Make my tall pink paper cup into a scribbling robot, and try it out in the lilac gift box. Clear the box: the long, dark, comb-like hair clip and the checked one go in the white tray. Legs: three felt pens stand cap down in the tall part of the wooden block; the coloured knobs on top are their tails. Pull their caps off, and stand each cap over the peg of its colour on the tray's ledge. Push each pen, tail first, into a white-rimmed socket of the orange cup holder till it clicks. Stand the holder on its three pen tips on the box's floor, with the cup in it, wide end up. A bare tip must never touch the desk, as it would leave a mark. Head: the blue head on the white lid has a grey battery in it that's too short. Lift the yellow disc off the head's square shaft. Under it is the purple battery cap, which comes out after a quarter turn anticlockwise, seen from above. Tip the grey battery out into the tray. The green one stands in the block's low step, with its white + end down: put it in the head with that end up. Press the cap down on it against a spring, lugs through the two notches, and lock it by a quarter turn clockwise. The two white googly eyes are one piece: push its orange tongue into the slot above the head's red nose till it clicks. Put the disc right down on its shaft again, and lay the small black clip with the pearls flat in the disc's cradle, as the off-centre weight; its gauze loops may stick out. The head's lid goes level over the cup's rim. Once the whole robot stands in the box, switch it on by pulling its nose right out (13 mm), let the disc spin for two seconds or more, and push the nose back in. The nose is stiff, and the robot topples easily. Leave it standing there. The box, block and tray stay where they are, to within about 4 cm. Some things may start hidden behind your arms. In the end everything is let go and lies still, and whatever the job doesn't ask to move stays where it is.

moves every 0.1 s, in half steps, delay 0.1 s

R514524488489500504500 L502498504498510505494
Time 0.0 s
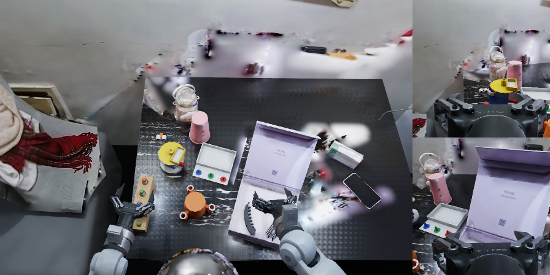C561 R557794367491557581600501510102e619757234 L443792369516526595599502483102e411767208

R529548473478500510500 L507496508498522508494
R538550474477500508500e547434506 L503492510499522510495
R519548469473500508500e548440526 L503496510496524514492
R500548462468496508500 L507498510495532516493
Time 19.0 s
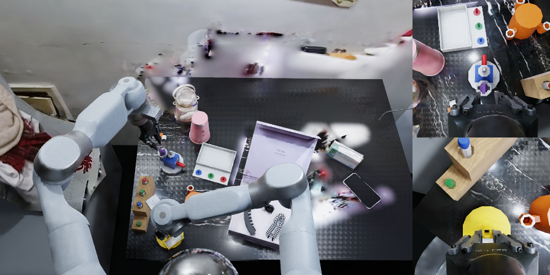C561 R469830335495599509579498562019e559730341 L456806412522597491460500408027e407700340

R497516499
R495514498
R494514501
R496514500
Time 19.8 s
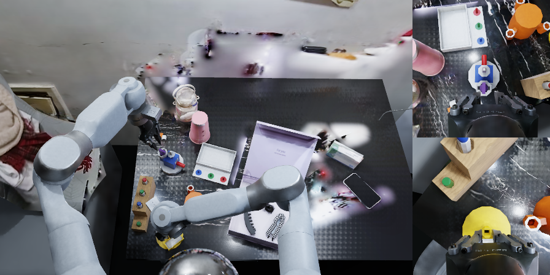C561 R468834336495599509579498562019e558733341 L456806412522597491460500408027e407700340

R501510497
R501510497
R501510497
R501510497
R501510497
R501510497
R501510497
R501510497
R501510497
R501510497
R501510497
R501510497498500501522
R501510497498500501522
R504508498500502500518
R497502499500502500505
R498500496
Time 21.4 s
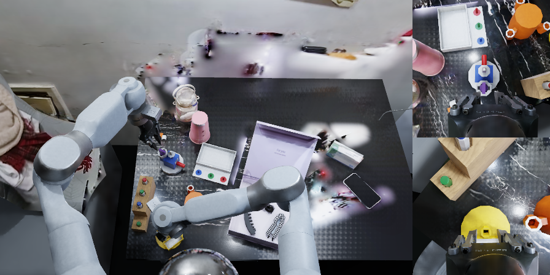C561 R469835336494599509578499562039e558733340 L456806412522597491460500408027e407700340

R498500496
R498500496
R499472494 L502500504499502498500
R502442492 L504502507497504499500
R496430497 L504504507
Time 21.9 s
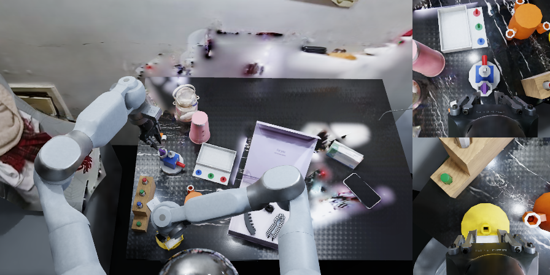C561 R470831334496600508579498562039e560731341 L457806413523597489458500409027e408701341

R500434521506496511505 L502502504
R502438538508492519505
R507456533507494512500
R505468538509492516507e546468497 Le505488502
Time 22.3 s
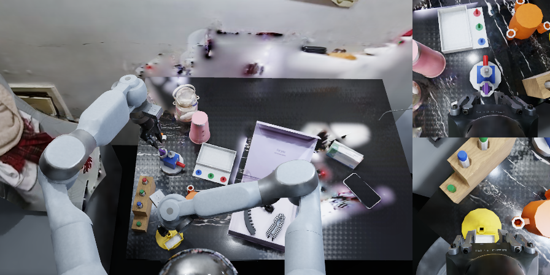C561 R471820339488599512576502564043e568724341 L457806413523597489458500409027e410701342

R503468555512488523506e566468491 Le507486501
R515476553510494515500 L497500504
R512480548510492518507
R507478558513486525507
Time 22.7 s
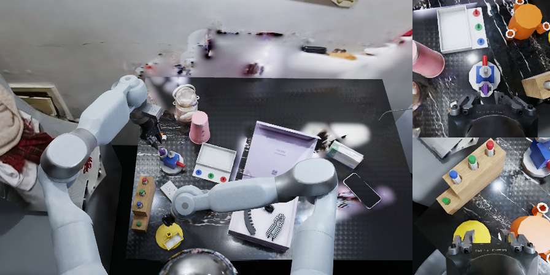C561 R471815349473595518570507571051e578719340 L457806413523597489458499409027e411700342

R512484548510494518505e545458491
R511488546510494518508e535450493
R512484564518488520507
R518492549512494514505 Le505486502
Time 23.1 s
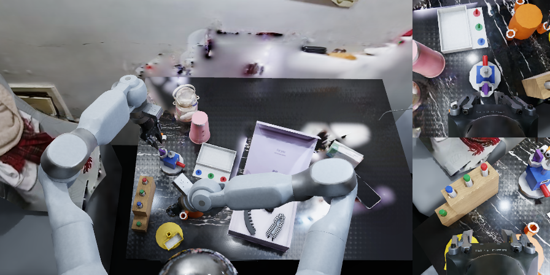C561 R472813358460589522564510576059e587715337 L457806413523597489459499409027e411700342

R513496550511494517507 Le505486502
R508494564517488523506e534484484 L494500501
R517502552510496515500e522480490 L498500501
R516504555512496514507
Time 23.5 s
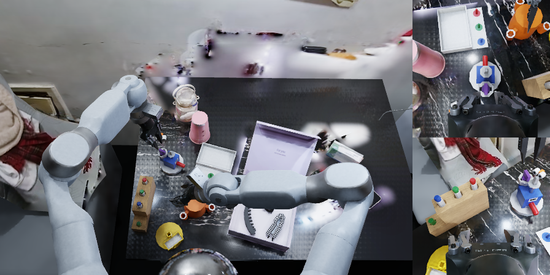C561 R474812369447580527557510581067e595714334 L457806413523597489458499409027e412698342

R509502566519490522506
R520510553512496514500
R519514551512496514500
R507508562519490522500 Le504488500
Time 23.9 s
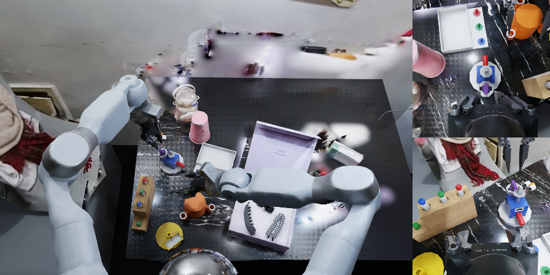C561 R476813379436570531551508585073e598715331 L457806413523597489459499409027e412698342

R518516554512496514500 Le505486502
R519522551512498514500e507540487 L496498500
R506514553517494518500e502548487
R516522555515498515500
